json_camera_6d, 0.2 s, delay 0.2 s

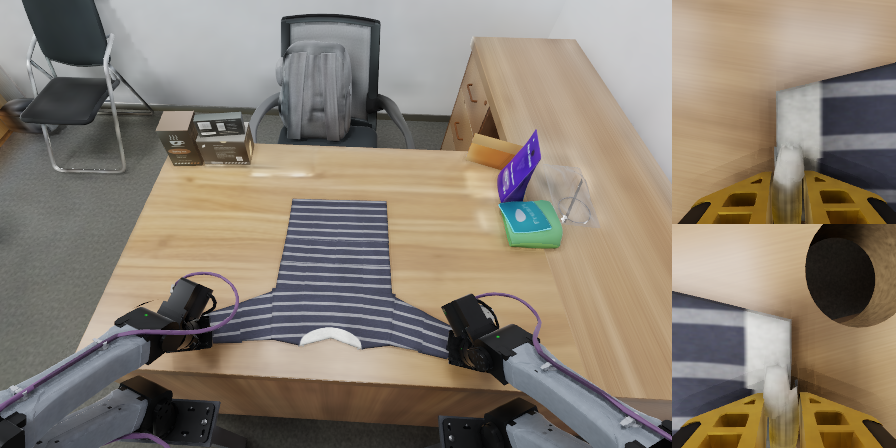R 289 281 783, 18 31 93, 95 17 -24, 12. L -317 249 806, -12 28 95, 99 -5 14, 11. Camera 818, 0 -58 -81
{"right": {"position": [0.289, 0.281, 0.783], "rotation": [0.237, -0.934, 0.266, 0.955, 0.174, -0.241], "gripper": 0.012}, "left": {"position": [-0.317, 0.249, 0.806], "rotation": [-0.083, -0.959, 0.269, 0.989, -0.046, 0.139], "gripper": 0.011}}

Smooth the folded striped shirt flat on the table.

{"right": {"position": [0.290, 0.280, 0.783], "rotation": [0.237, -0.935, 0.264, 0.954, 0.173, -0.244], "gripper": 0.000}, "left": {"position": [-0.317, 0.249, 0.806], "rotation": [-0.082, -0.960, 0.269, 0.989, -0.045, 0.140], "gripper": 0.000}}
